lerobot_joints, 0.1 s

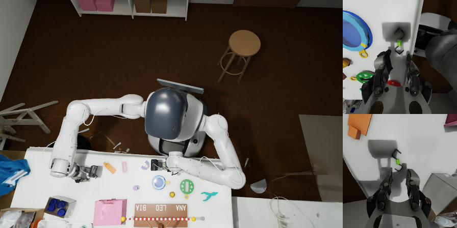R joints -122 37 102 -76 -75 -54 -30, 457 -455 60, 14 21 -97, 97 18 18, 37. L joints -1 -55 -2 -129 7 18 -78, 247 29 42, 4 -20 -98, -97 -25 1, 37. Camera 328 77 1340, -31 -8 -95, -25 97 0
{"right_j1.pos": -122.1, "right_j2.pos": 37.4, "right_j3.pos": 102.3, "right_j4.pos": -76.0, "right_j5.pos": -75.3, "right_j6.pos": -54.1, "right_j7.pos": -29.9, "right_grip.pos": 31, "left_j1.pos": -0.5, "left_j2.pos": -55.5, "left_j3.pos": -1.6, "left_j4.pos": -128.8, "left_j5.pos": 7.4, "left_j6.pos": 17.9, "left_j7.pos": -77.8, "left_grip.pos": 30}

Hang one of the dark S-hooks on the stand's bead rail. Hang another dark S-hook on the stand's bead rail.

{"right_j1.pos": -128.4, "right_j2.pos": 45.6, "right_j3.pos": 99.8, "right_j4.pos": -68.3, "right_j5.pos": -80.0, "right_j6.pos": -54.4, "right_j7.pos": -42.1, "right_grip.pos": 31, "left_j1.pos": -0.8, "left_j2.pos": -55.5, "left_j3.pos": -1.3, "left_j4.pos": -128.8, "left_j5.pos": 7.4, "left_j6.pos": 18.1, "left_j7.pos": -77.7, "left_grip.pos": 30}
